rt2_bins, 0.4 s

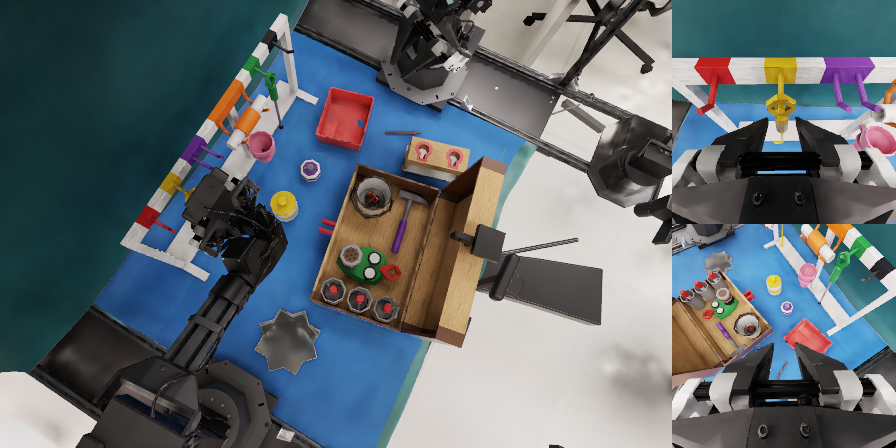R 3 -254 281, 35 61 -71, 87 -49 1, 29. L 212 130 186, 88 1 -48, 2 -100 1, 38. Camera -118 201 891, 12 -22 -97, -87 -49 0

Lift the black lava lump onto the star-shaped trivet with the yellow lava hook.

0 128 128 128 128 128 128 144 128 127 128 128 129 128 239
